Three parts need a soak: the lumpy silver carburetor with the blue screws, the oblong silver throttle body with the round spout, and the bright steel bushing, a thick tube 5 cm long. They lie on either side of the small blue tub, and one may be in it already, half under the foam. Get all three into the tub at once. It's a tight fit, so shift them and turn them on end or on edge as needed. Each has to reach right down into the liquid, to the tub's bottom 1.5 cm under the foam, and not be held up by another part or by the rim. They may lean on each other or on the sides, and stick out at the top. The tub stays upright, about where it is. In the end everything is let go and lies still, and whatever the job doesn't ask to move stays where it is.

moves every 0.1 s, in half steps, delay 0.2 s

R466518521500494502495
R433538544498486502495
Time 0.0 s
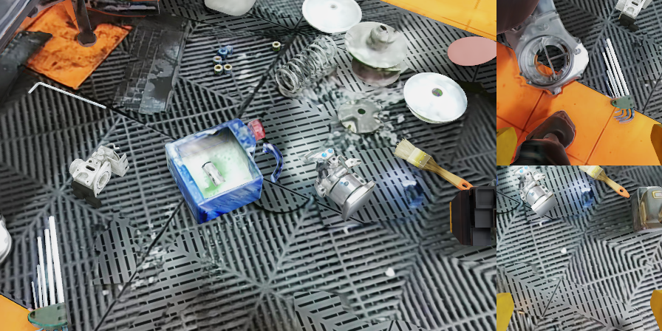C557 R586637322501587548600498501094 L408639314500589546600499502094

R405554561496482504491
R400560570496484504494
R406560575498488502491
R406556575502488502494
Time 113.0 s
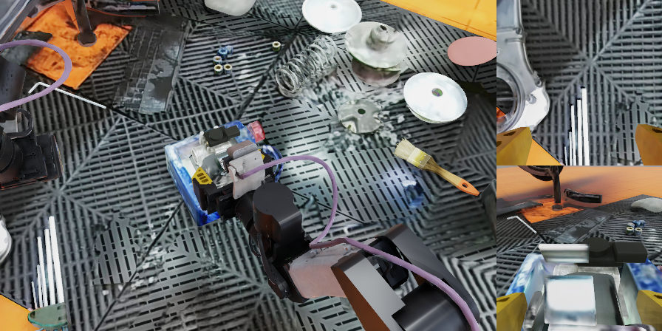C557 R501689374454515587588500547076 L428668352488592538596501529073

R500506498498500500514
R498498498500500500512
R498498500500500500519
R500512498494500497508
R500522496490500495505
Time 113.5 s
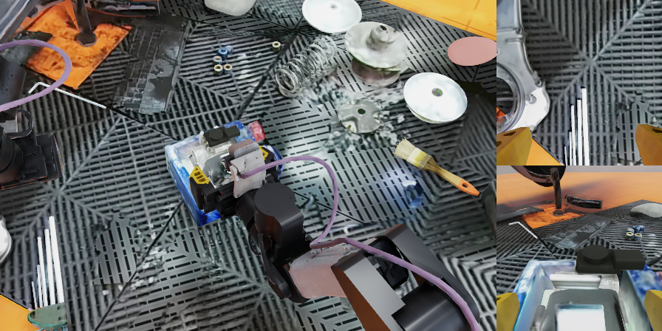C557 R501686374453511588588501547088 L428668352488592538596501529073

R500526496489500493500
R500528496489500493500
R500530496489500493500
R522518456487500493500
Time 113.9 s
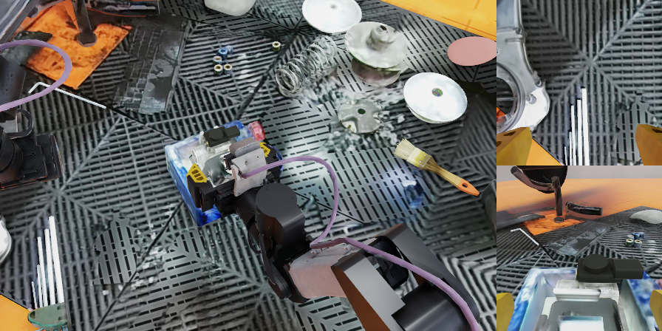C557 R501685374453509588588501547093 L428668352488592538596501529073

R545506416487500491500
R557486391474500483500
R554448399468500481500
R540438422458500478500
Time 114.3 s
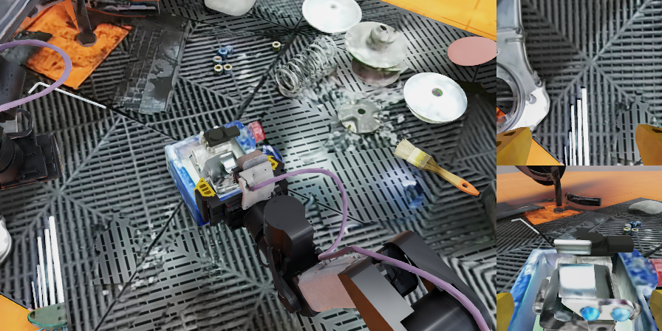C557 R506687366453514587588501547093 L428668352488592538596501529073

R535472429445500468500
R533524431428498459500
R533552431418498452500
R528566439432498459500
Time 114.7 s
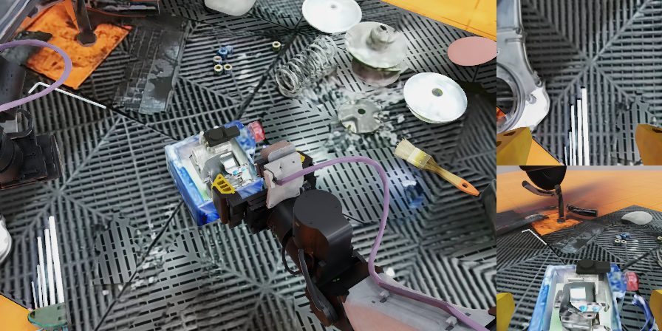C557 R512665357454519587588502547093 L428668352488592538596501529073

R525570446447498469500
R521574454460498476500
R516562463470498481500
R511540471477500486500
